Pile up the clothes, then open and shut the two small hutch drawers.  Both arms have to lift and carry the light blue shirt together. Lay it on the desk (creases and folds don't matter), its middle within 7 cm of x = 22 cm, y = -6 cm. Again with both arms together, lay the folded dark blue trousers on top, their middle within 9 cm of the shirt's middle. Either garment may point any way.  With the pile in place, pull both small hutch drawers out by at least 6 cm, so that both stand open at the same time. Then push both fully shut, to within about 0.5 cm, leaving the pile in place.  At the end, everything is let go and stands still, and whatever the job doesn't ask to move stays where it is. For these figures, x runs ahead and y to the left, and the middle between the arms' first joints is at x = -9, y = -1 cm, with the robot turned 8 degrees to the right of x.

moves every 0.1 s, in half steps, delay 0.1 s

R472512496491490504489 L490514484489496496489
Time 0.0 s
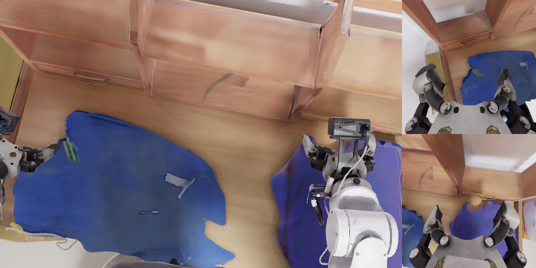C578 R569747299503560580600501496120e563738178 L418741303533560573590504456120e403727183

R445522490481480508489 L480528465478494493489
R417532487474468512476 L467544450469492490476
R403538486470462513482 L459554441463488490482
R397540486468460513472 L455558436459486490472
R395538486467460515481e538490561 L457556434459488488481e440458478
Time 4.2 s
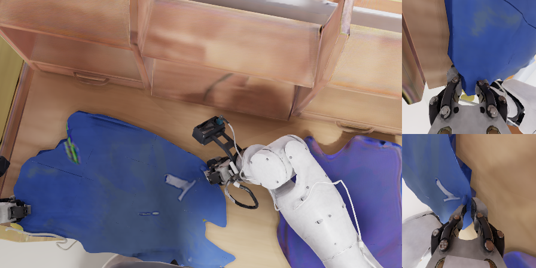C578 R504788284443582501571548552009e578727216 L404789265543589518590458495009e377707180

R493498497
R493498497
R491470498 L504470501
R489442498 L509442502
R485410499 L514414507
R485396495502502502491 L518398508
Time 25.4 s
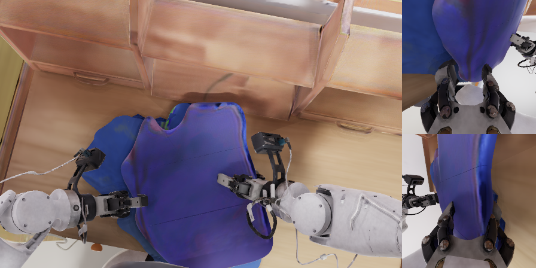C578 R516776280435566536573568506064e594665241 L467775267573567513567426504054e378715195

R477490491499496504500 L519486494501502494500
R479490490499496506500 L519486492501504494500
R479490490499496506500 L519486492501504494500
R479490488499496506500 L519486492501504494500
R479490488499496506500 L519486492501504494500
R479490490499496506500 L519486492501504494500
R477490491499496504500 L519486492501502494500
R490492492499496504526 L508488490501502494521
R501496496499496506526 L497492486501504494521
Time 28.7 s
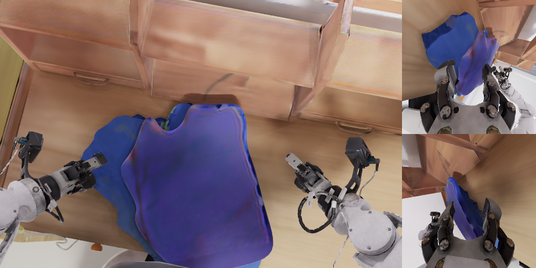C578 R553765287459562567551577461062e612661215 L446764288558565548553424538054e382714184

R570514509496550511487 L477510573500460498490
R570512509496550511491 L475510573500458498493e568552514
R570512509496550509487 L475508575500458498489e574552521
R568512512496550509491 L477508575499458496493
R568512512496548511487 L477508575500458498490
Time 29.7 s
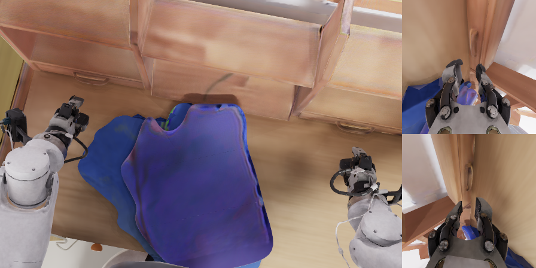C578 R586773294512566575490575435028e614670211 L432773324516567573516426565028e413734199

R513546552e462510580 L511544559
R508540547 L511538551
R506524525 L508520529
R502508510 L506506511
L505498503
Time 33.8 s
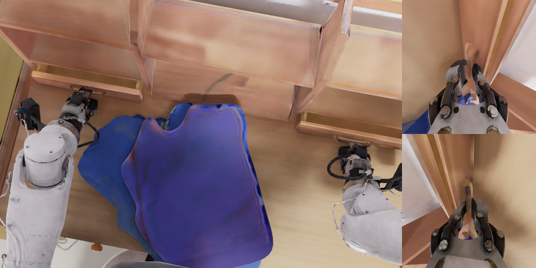C578 R588787300514566574487575435011e602671233 L433785332514566574514425565011e417735207

R493500460 L490504455
R494500473 L493504467
R496498480 L495502477
R498498490 L497502488
L499504494
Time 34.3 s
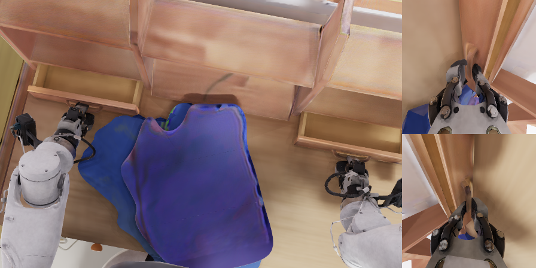C578 R587787292514566573487575435011e603670232 L432785324514566573514425565011e416734199

hold
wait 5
R502500510 L501502506
R504500518 L503502514
R508500537 L505502532
R511500549 L508502545
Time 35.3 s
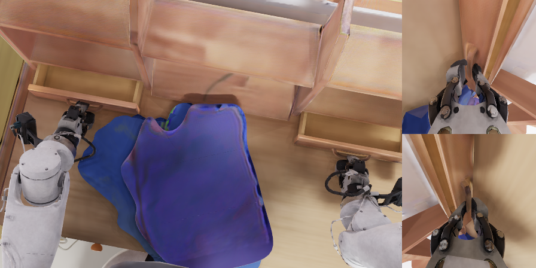C578 R587787294514566573487575435011e603670232 L432785326514566574514425565011e416735200

R511498553 L509502549
R511500551 L509502549
R510500545 L507502541
R508500537 L506502536
R506500529 L506502527
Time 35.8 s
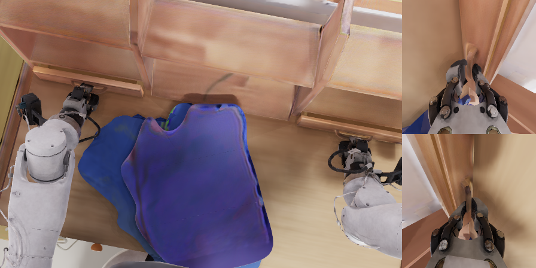C578 R589787305514566573487575435011e601672234 L434785337514566574514425565011e418735211

R505500523e482498520 L505502522
R504500518e480494521 L503504516
R503500514 L503502512
R502500508 L501502506
hold
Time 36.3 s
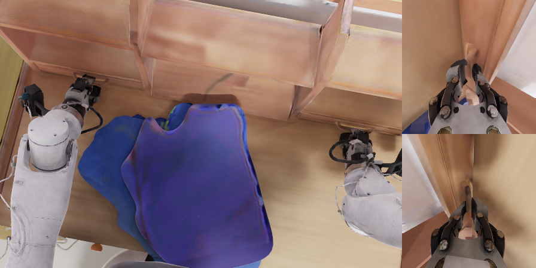C578 R590787309514566573487575435011e598671237 L435785341514566574514425565011e419735216

hold
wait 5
R500500502502498500515 L500504500500500500514
R500500502502498500515 L500504500500500500514
R502500502500500500512 L500502500500500500512
R500504498 L500496502
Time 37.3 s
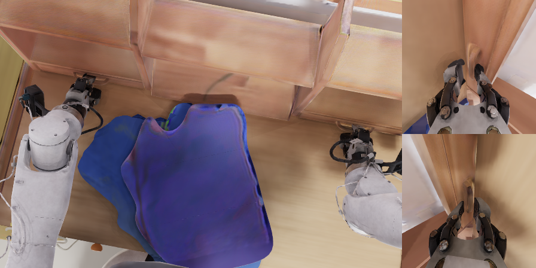C578 R590787310514565574488576436022e598671237 L435786341514567573514426565022e419735216

L500496502
L500496502
hold
R498498492 L499492494
R497492486 L497488488
R493480467498500500505 L494478471
R489470451 L489466457
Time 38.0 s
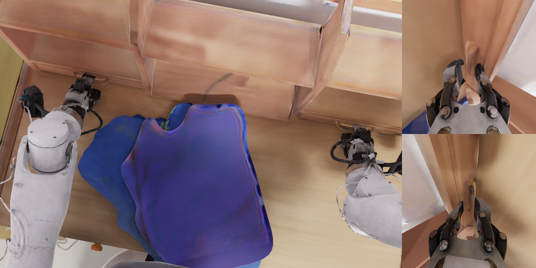C578 R590784309515565575488576437024e599669236 L435784340514566574514425565024e418735213

R485460432496498501510 L487450441500500500512
R483452424496498501509 L485442432500500500512
R483454424496500501514 L486444434500500500516
R485456432496500501509 L485450440500500500510
R488470445494500501509 L488462455500500500510
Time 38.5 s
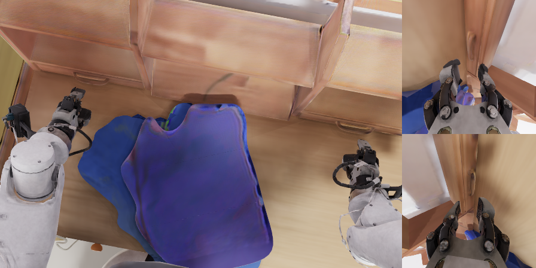C578 R588772295515564575488577437040e603658230 L432771325514566573514425565040e416734200

R491480457496500501505e521482463 L491472467500500500505
R493494475e518496471 L496486482
R496506482 L497496495
R494508489 L498502498
R494508489
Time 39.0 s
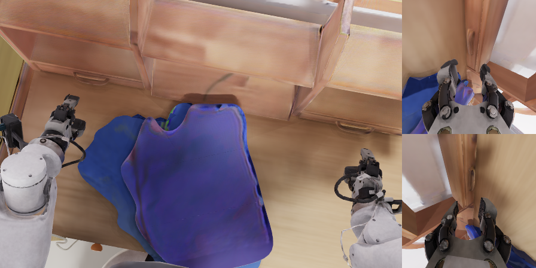C578 R587767290515564575488577437047e606653225 L431766320514566574514425565047e414733194

R494510489
R496510489
R496508491
R497506495
R499504496
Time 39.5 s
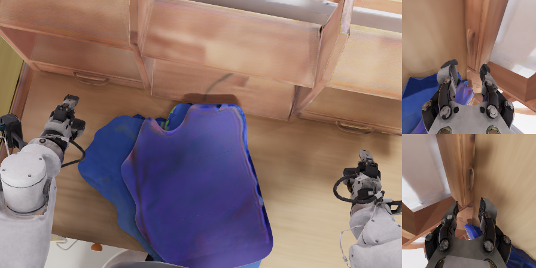C578 R586767289515565574488576436047e606653225 L431766320514566574514425565047e414733194

hold
hold
hold
hold
hold
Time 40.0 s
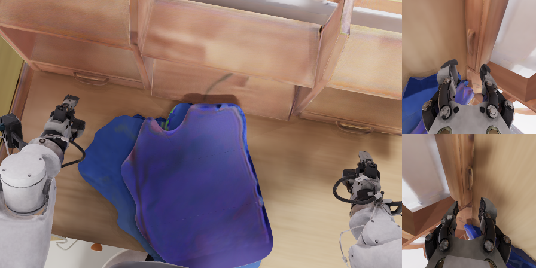C578 R586768288515565574488576436047e606653225 L431766320514566573514425565047e414733194

hold
hold
hold
hold
hold
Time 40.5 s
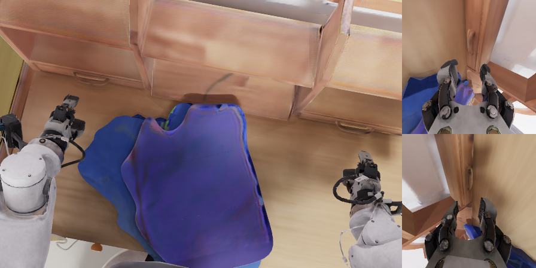C578 R586768288515565574488576436047e606653225 L431767320514566573514425565047e414733194

hold
hold
hold
hold
hold
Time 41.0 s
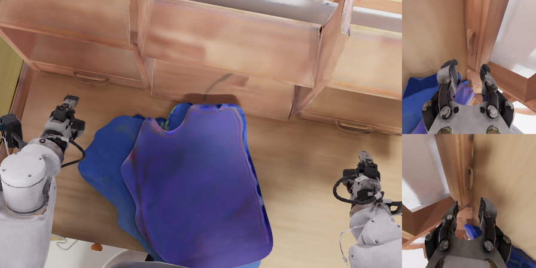C578 R586768288515565574488576436047e606653225 L431767320514566573514425565047e414733194

done
